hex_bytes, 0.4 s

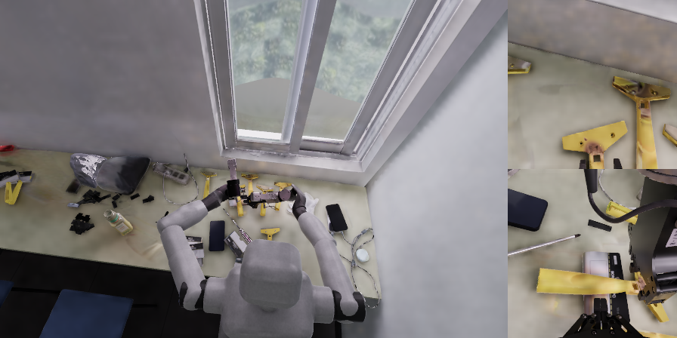R -33 1299 623, -85 51 11, -8 -33 94, 0. L -78 1281 674, 1 90 43, 99 -9 15, 35. Camera 1328, 1 84 54, 100 -1 0

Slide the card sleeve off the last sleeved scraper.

800800800800800800FFF7F880288F800803802806
